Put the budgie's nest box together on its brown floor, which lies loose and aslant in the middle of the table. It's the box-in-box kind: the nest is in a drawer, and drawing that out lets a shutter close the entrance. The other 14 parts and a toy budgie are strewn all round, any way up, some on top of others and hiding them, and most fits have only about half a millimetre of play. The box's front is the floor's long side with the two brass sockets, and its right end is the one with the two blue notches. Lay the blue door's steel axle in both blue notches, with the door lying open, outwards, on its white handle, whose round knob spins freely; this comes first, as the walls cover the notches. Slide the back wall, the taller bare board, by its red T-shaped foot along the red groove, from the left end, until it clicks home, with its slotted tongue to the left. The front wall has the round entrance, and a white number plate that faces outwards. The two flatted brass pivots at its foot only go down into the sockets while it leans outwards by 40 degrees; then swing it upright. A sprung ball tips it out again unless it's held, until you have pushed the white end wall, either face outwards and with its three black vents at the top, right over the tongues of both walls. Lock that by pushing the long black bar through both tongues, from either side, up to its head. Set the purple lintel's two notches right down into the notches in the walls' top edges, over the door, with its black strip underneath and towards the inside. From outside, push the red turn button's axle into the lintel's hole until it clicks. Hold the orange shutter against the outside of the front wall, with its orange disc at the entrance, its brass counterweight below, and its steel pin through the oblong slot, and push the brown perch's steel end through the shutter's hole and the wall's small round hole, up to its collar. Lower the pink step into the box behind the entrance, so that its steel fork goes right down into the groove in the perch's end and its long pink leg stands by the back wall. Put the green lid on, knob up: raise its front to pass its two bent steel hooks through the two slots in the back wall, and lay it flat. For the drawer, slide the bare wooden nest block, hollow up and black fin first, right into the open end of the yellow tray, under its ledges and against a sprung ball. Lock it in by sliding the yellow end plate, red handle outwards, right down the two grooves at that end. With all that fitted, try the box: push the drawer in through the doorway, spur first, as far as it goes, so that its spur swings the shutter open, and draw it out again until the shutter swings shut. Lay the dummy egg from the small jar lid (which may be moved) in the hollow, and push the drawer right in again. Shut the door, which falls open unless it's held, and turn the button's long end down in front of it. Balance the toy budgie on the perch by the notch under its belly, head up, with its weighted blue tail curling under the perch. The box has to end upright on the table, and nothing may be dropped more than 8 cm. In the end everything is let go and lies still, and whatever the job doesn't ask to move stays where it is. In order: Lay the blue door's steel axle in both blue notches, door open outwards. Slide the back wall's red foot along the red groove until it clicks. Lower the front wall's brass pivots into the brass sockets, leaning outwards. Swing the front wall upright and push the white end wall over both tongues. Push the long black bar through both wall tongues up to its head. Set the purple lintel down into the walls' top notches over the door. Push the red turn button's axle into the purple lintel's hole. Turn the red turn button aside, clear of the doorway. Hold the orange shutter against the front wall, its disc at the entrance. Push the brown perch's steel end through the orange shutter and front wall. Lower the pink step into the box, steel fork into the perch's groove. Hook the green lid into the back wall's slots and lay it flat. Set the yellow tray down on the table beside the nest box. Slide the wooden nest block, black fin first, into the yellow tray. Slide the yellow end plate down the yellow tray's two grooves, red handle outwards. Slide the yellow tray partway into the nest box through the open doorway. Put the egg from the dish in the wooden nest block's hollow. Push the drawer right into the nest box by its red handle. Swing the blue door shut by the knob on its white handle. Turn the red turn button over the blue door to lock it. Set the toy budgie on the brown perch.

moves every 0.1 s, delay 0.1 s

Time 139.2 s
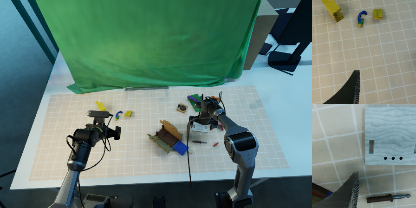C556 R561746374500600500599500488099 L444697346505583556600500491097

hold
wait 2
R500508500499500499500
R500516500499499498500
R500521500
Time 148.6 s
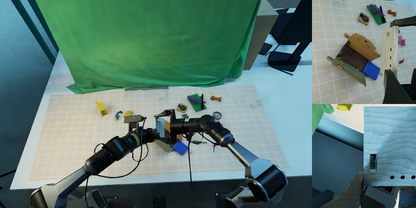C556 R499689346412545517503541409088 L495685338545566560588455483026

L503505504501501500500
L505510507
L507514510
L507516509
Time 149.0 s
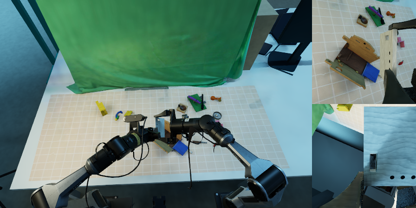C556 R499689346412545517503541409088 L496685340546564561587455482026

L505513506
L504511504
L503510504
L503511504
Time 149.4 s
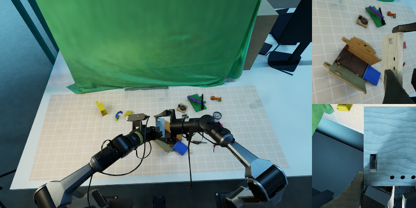C556 R499689346412545517503541409088 L498689343546564561587455481026

L503510503
L503510503
L503510503
L502509502
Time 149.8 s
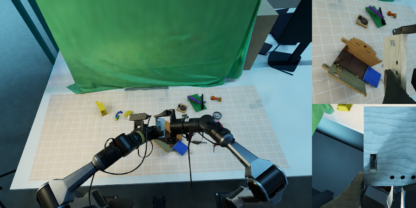C556 R499689346412545517503541409088 L499690344546564561587455481026

L500507501
L499506500
L499505499
L499505499
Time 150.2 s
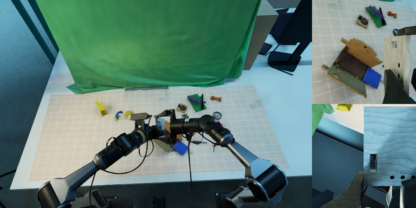C556 R499689346412545517503541409088 L500691345546564561587455481026

L499505499
L499504499
L499503499
hold
hold
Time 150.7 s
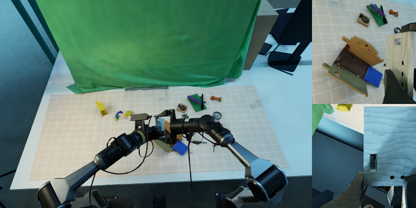C556 R499689346412545517503541409088 L500692345546565561588455482026

hold
hold
L500499500501500500474
L500499500501500500474
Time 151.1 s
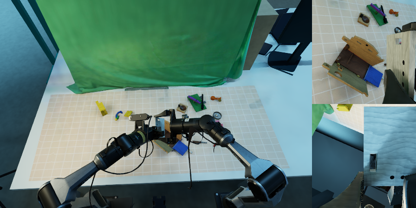C556 R499689346412545517503541409088 L499693345546565561588456482020

L500499500500500500488
L499499500500500500495
L499499500500500500495
L499500500500500501495
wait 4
R500499500500500500514
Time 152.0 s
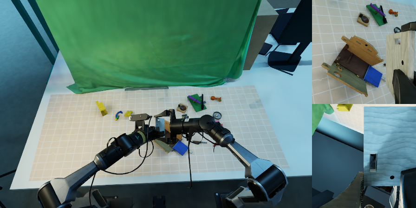C556 R499689346412545517503541409088 L500693345546565561587455482006

R500499500500500500513
R500500500500500500511
L501498501
L502497501
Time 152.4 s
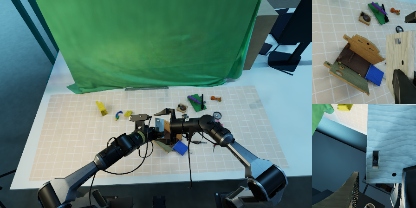C556 R499689346412545517503542409099 L499693344545566560588456482006

L502498501
hold
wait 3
R509497498
R518493496
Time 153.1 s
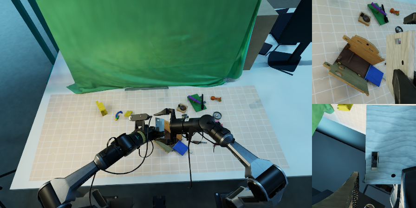C556 R499689346412545518503542409099 L499693344545566560588456482006

R526489493500501500500
R530489491
R534487488500501499500
R536485486501500499500
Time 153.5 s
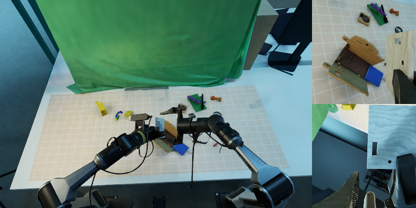C556 R507684344412544520502543410099 L500693345545566560588456482006

R532486486
R527488479508498497500
R525490472514497495500
R517495477512497495500
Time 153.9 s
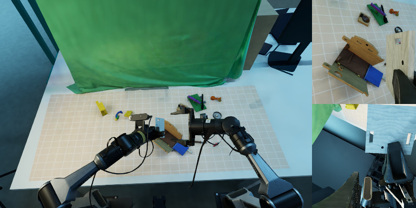C556 R517678339413543522502549413099 L500693345546565560588456482006

R512501477515496494500 L499499506500500503495
R508506477518495494500 L499497512500501507495
R507510475522494493500 L497503521499503513495
R506511477524494493500 L496511527498505518495
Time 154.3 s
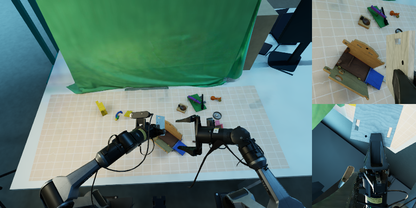C556 R522677330414543525509563423099 L500691348543566561589459481006

R505513480523494493500 L495521531496507520495
R504514483523494493500 L494526532495509521495
R503511490517496494500 L495522523495508516495
R503511492517497494500 L494524521495508515495
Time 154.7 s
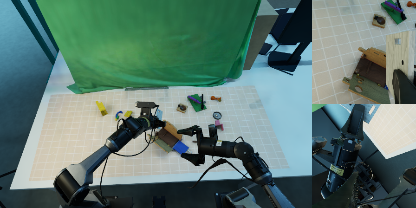C556 R524681323414542529518579442099 L498697359533576556594478475006

R503512493517497494500 L493526523495509514495
R502512494516497495500 L493524521495509513495
R501512495516496495500 L491528521494510512495
R501512495517496495500 L490530521493511512495
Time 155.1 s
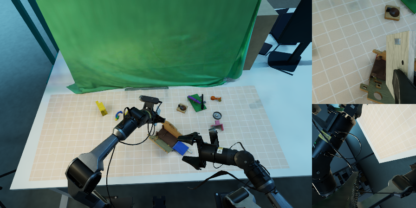C556 R524684319415541532525587457099 L496704368526583550594491467006

R501511496516496495500 L490531521493511511495
R500511497516497495500 L489533519492511510495
R500511498517497495500 L488535517492512509495
R500512499517497495500 L489533515492512508495
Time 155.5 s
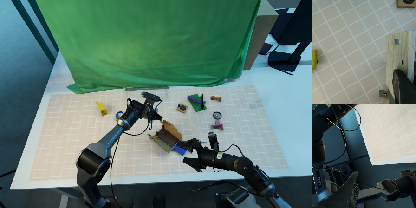C556 R524687317415539534530591471099 L493713375521588543591499459006

R500513500517497494500 L490536512491512507495
R499513501517497494500 L492538510491513506495
R498511501516497494500 L494537506491512505495
R497513503518497493500 L501535497492511504495
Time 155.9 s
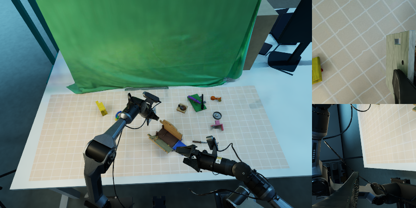C556 R524692315415537537537593492099 L489727382518593532584502446006

R497516504521497491500 L509533489493510503495
R496519506522497489500 L514524483494507501495
R495520507523497487500 L517517480496505500495
R495521508522497486500 L513510483497503499495
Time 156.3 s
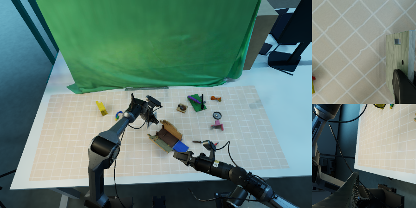C556 R523696315416536540543589511099 L489736382517595525579502439006

R494523509521498485500 L508505488
R495525509520498483500 L504501492
R495526508520499482500 L503500493
R496526508520498481500 L502500493
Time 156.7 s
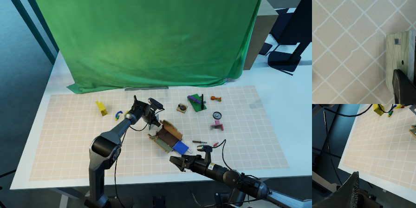C556 R521702316419536545553578533099 L492738379518595524577502437006

R497525507520498480500 L502500494
R498525507519499479500 L501499496
R499525506518499479500 L501498498
R501525506518499479500 L500498499
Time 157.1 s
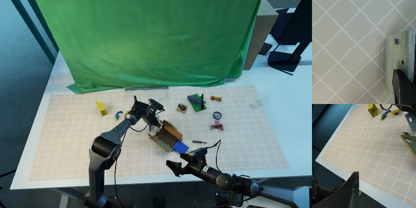C556 R519710317425541552566555552099 L493739378519596523577500437006

R502524505518499479500
R503523505518498479500
R503522505518498478500
R503520504518498478500
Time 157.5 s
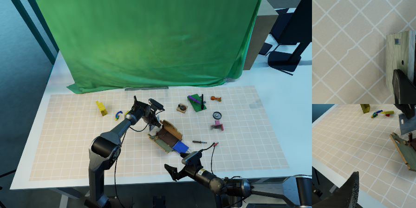C556 R518716318432545557572533561099 L493738378519596523577500437006

R504518503518498478500
R505517503518498479500
R506516504518498479500
R506515504518498479500
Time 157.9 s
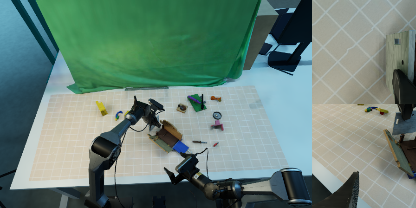C556 R518722318440548564574504567099 L493738378519596522577500437006

R506514503519498479500
R506513503519497479500
R506511504519497479500
R505510505520497480500
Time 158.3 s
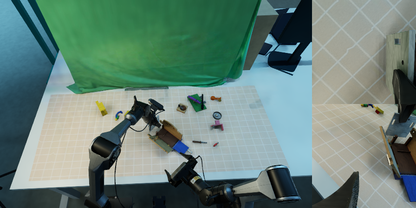C556 R519727318447545572568472568099 L493738378519596522577500437006

R504510505520497480500
R500512510520497481500
R496514514520497482500
R493514518515497487500
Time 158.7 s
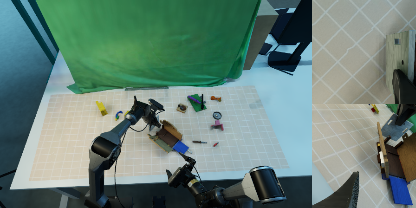C556 R519731320453540579557446562099 L493738378519596522577500437006

R492512519509498492500
R492509518505499496500
R492507515504500498500
R494505510
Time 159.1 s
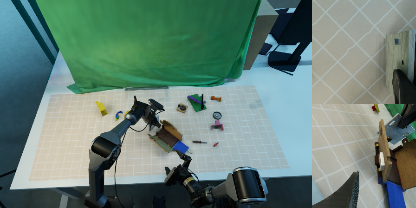C556 R517736325455537581550435558099 L493738378519596522577500437006

R496503509
R497502510
R497503511
R497503510
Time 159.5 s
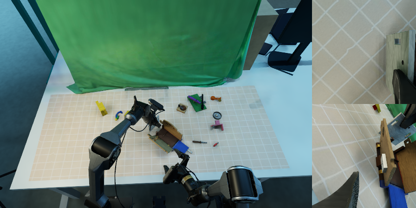C556 R516738327455537581549434557099 L493738378519596522577500437006

R496503510
R497502509501501500500
R498500506
R499500504
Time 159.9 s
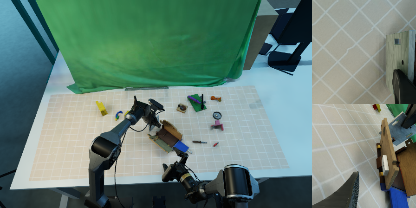C556 R515739329455537581549434557099 L493738378519596522577500437006

R500501503
R500501502
R500501502
hold
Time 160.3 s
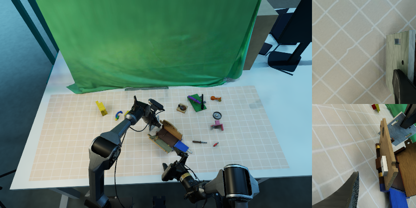C556 R515739330456537582549434557099 L493738378519596522577500437006

hold
hold
hold
hold
R500499500501500500460
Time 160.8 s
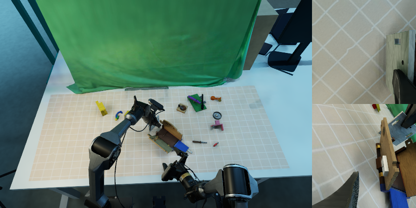C556 R514739330456537582549434556099 L493738378519596522577500437006

R500499500501500500460
R500499500500500500460
R500500500500500500465
R500500500500500500478
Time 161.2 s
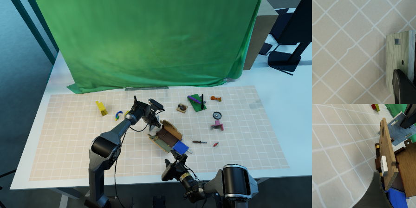C556 R515739331456536582549433556045 L493738378519596522577500437006

R500500500500500500493
hold
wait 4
R496501506
R493502512501500500500
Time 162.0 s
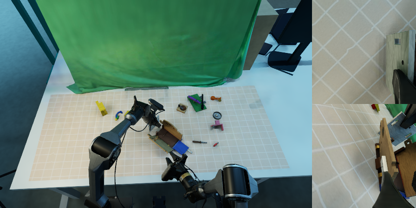C556 R514739331456536582549433556031 L493738378519596522577500437006

R491505515
R491508515
R492509515
R492509516
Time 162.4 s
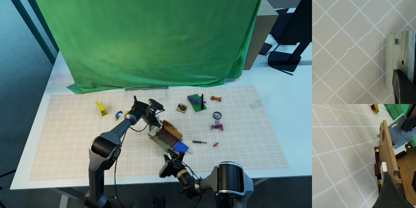C556 R512740335456535583549432555031 L493738378519596522577500437006

R492508516
R492508514
R494507510
R495507508
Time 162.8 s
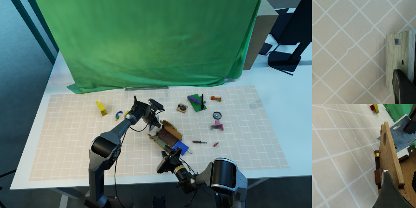C556 R509742341456534583549431554031 L493738378519596522577500437006

R496507507
R496507506
R497506506
R497506506
